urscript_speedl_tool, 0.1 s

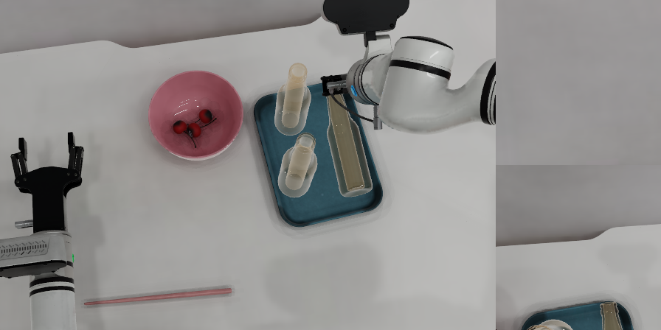R 141 870 411, -5 91 40, 99 0 13, 15. L -293 907 329, -15 7 99, 99 6 14, 62. Camera 1033, 0 95 31, 100 0 0

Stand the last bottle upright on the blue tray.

speedl(in_tool([0.012, 0.013, -0.002, -0.04, 0.00, 0.07]), a=5) # right
rq_move(214) # right
speedl(in_tool([0.000, 0.000, 0.000, 0.00, 0.00, 0.00]), a=5) # left
rq_move(0) # left
